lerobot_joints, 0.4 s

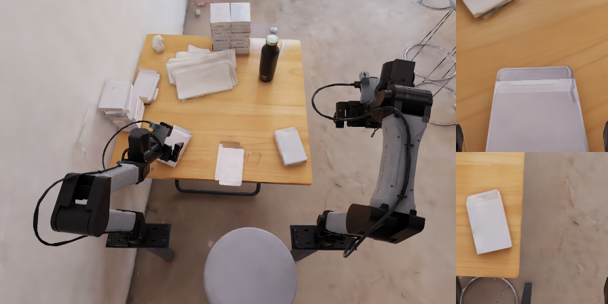R joints -13 76 97 -84 -7 -11, 273 -349 310, 47 2 -89, 0 -100 -2, 98. L joints -7 77 21 21 14 12, 337 230 77, 77 -33 -55, -42 -91 -4, 98. Camera -177 -8 956, 47 2 -88, 1 -100 -1
{"right_j1.pos": -12.7, "right_j2.pos": 76.4, "right_j3.pos": 97.3, "right_j4.pos": -83.9, "right_j5.pos": -7.2, "right_j6.pos": -10.6, "right_grip.pos": 100, "left_j1.pos": -6.8, "left_j2.pos": 77.2, "left_j3.pos": 21.3, "left_j4.pos": 21.3, "left_j5.pos": 13.8, "left_j6.pos": 12.1, "left_grip.pos": 100}

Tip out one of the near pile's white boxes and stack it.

{"right_j1.pos": -9.5, "right_j2.pos": 71.6, "right_j3.pos": 85.6, "right_j4.pos": -73.4, "right_j5.pos": -6.6, "right_j6.pos": -8.8, "right_grip.pos": 100, "left_j1.pos": -6.4, "left_j2.pos": 76.9, "left_j3.pos": 20.7, "left_j4.pos": 21.8, "left_j5.pos": 14.5, "left_j6.pos": 12.7, "left_grip.pos": 100}
